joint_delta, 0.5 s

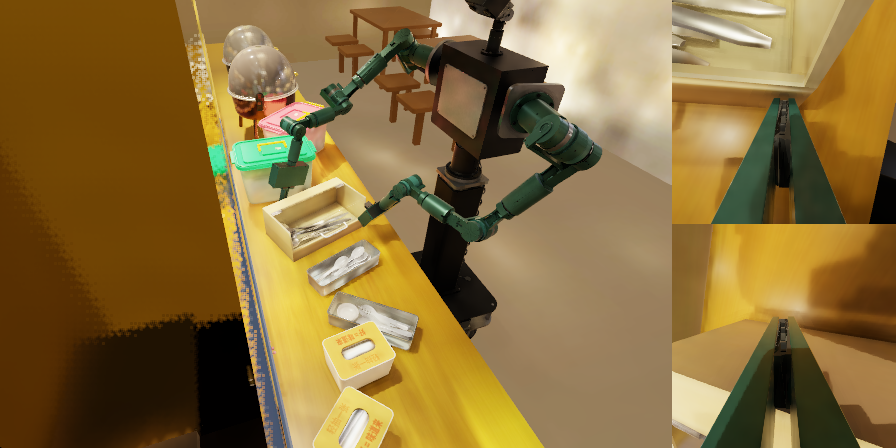R joints -39 80 63 -44 22 72 93, 634 -203 112, 31 6 -95, -86 -40 -31, 0. L joints 59 102 -35 -67 -24 59 -3, 316 -58 44, 13 -56 -82, -92 -38 11, 0. Camera 802 1058 1012, -23 -74 -63, -95 30 0

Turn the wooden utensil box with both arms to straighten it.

R500501501501514484464500 L498508523501522494436500
